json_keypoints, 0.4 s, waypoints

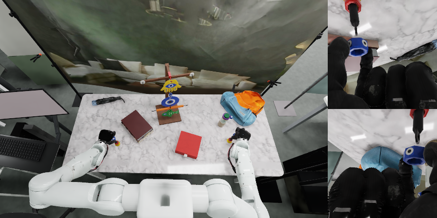R 424 -501 123, 25 24 -94, -70 71 0, 27, tips -24 -147 181, -18 -174 176, -14 -128 91, -2 -131 77, 6 -133 70. L 388 380 125, 8 -33 -94, 97 25 0, 25, tips -32 147 195, -16 169 191, -29 126 96, -17 127 82, -2 122 75. Camera -26 -5 1291, 49 2 -87, 1 -100 -1
{"right": {"points": [394.7, -530.2, 235.7, 440.9, -517.7, 123.2, 408.0, -484.4, 123.1], "thumb": [-24.3, -147.3, 181.2], "index": [-18.4, -173.6, 175.7], "middle": [-13.6, -127.5, 90.8], "ring": [-2.2, -131.1, 76.9], "little": [6.1, -132.6, 70.4]}, "left": {"points": [377.7, 419.4, 237.7, 409.4, 385.4, 124.9, 365.9, 374.4, 124.9], "thumb": [-32.2, 147.2, 194.6], "index": [-15.6, 169.1, 191.4], "middle": [-28.9, 126.1, 96.3], "ring": [-17.1, 126.8, 81.6], "little": [-2.2, 122.1, 74.7]}}

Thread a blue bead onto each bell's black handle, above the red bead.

{"right": {"points": [389.9, -529.9, 219.4, 436.7, -510.4, 109.0, 409.5, -483.2, 108.9], "thumb": [-24.4, -147.3, 181.2], "index": [-18.6, -173.9, 175.8], "ring": [-2.1, -131.0, 77.0]}, "left": {"points": [373.6, 432.2, 228.2, 404.9, 384.8, 121.1, 370.4, 376.1, 120.7], "thumb": [-32.3, 147.2, 194.6], "index": [-15.8, 169.5, 191.5], "little": [-2.1, 122.1, 74.8]}}
